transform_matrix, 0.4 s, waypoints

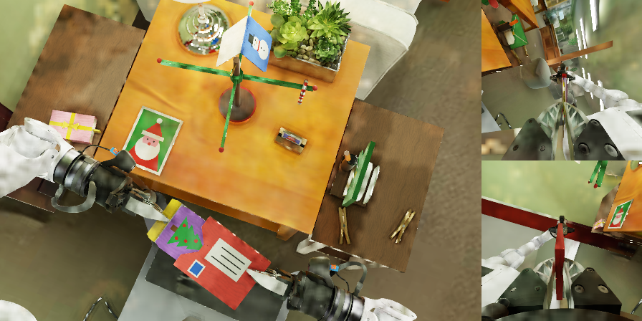R 236 -76 296, -2 100 9, 26 9 -96, 12. L 268 128 318, -7 -99 -9, -25 -7 97, 2. Camera 224 -60 1336, 20 9 -98, 39 -92 0
right matrix: 0.966 0.260 -0.015 0.236 -0.009 0.092 0.996 -0.076 0.260 -0.961 0.091 0.296; gripper: 0.012
left matrix: 0.966 -0.248 -0.074 0.268 -0.094 -0.070 -0.993 0.128 0.241 0.966 -0.091 0.318; gripper: 0.002

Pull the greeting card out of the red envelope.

right matrix: 0.967 0.254 -0.013 0.231 -0.009 0.084 0.996 -0.096 0.254 -0.964 0.083 0.290; gripper: 0.000
left matrix: 0.966 -0.250 -0.065 0.275 -0.088 -0.079 -0.993 0.148 0.243 0.965 -0.099 0.319; gripper: 0.000
